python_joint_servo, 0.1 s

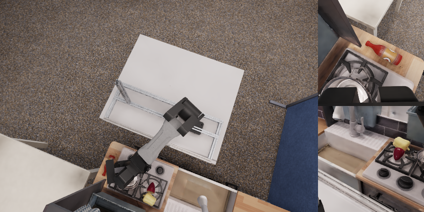R joints -25 96 57 -21 16 31, 320 -178 72, 32 -46 -83, -86 -51 -5, 4. Camera 216 -60 1036, -24 -9 -97, -36 93 0
arm.servo_j([-0.435, 1.675, 0.991, -0.359, 0.285, 0.538])
arm.gripper.move(0.004)

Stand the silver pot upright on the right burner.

arm.servo_j([-0.469, 1.813, 1.132, -0.412, 0.269, 0.669])
arm.gripper.move(0.000)
